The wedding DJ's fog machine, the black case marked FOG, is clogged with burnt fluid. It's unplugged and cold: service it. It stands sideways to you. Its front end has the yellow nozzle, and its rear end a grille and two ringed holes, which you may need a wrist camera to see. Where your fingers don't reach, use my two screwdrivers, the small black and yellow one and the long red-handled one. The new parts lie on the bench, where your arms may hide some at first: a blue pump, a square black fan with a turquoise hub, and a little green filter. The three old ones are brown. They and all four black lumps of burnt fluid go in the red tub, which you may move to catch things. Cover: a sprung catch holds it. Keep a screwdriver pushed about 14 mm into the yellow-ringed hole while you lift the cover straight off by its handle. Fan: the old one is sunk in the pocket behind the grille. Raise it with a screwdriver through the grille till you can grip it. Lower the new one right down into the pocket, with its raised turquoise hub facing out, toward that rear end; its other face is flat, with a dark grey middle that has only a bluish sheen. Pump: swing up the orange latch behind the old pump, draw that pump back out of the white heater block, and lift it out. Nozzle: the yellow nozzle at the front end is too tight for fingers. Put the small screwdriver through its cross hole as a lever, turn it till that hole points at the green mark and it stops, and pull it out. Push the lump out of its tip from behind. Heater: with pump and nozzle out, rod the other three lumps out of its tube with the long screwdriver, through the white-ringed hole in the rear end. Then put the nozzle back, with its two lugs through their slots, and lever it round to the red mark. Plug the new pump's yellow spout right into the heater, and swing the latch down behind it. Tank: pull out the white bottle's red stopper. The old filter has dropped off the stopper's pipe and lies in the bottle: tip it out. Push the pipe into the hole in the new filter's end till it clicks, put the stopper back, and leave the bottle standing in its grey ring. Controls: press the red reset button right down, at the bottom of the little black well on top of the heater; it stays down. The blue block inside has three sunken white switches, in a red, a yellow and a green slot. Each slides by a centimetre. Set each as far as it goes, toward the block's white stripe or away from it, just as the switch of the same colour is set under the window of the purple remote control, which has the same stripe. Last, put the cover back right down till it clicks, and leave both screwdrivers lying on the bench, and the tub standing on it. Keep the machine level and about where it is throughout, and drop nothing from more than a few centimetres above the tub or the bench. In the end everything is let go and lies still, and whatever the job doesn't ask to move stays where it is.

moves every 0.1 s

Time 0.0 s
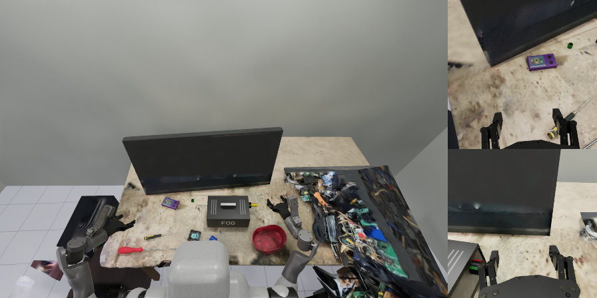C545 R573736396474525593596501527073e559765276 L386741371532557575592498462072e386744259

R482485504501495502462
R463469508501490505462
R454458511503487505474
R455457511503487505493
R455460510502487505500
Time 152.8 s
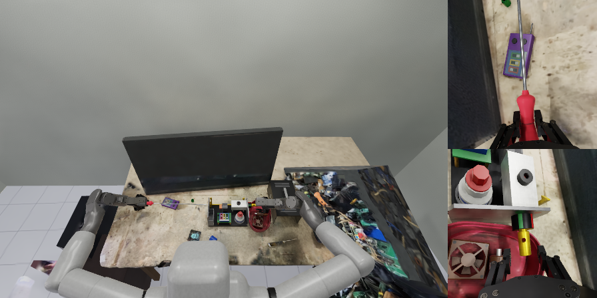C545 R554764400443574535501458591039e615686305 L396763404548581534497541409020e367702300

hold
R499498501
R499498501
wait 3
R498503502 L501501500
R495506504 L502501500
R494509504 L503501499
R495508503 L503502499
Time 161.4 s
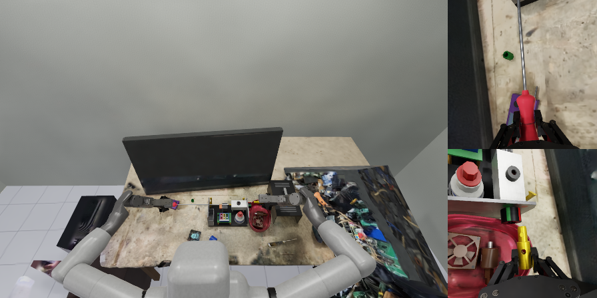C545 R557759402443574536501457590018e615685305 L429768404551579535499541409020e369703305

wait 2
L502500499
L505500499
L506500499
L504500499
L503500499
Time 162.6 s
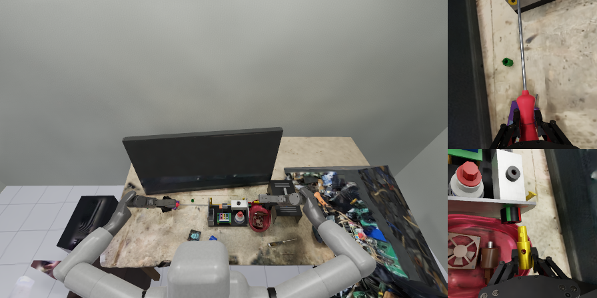C545 R557759402443574536501457590018e615685305 L433768403551579535499541409020e370703306

L503500500
L504500500
L504500500
L504500500
L504500500
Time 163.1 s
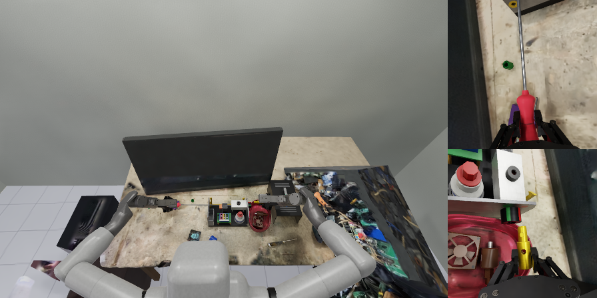C545 R557759402443574536501457590018e615685305 L435768403551579535499541409020e370704307

L504500500
hold
hold
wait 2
L506500500
L512500500
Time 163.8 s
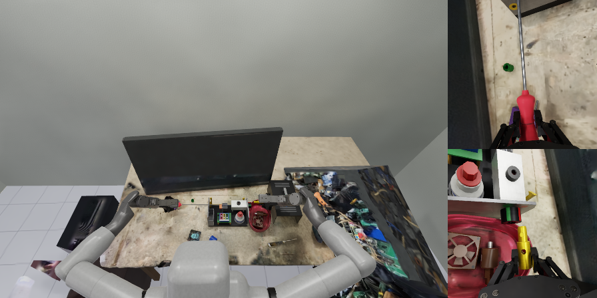C545 R557759402443574536501457590018e615685305 L437768404551579535499541409020e370704308

L511500499
L510499499
L512500500
L511499500
L511499500
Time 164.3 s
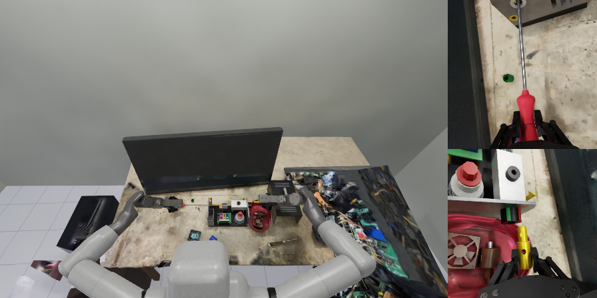C545 R557759402443574536501457590018e615685305 L442768403551579535499541409020e371704310

L513499500
L512499500
L511499500
L513499500
L511499500
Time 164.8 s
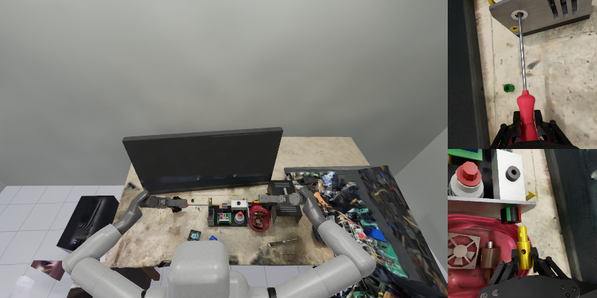C545 R557759402443574536501457590018e615685305 L448768403551579535499541409020e373705312

L512499500
L513499500
L512499499
L510499500
L511499500
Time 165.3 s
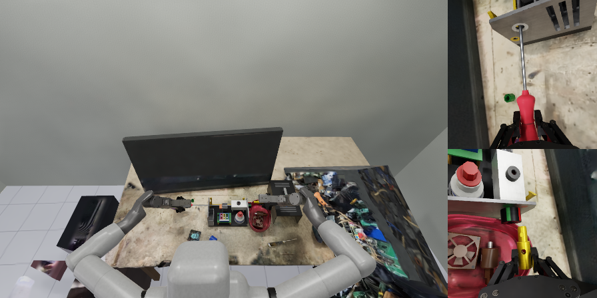C545 R557759402443574536501457590018e615685305 L453768403551579535499541409020e374706314

L512499500500501499490
L510499500
L509499500
L509499500
L509499500
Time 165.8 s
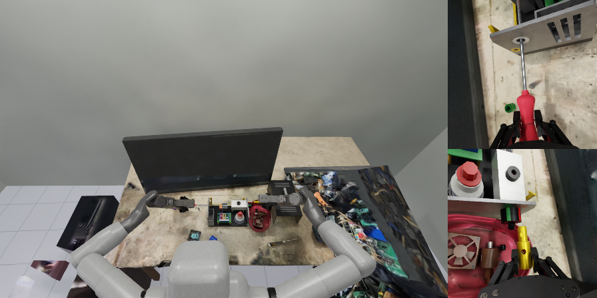C545 R557759402443574536501457590018e615685305 L458768403551579534498541409020e376706317

L508499500
L508498500
L510497499
L511497499
L513496498
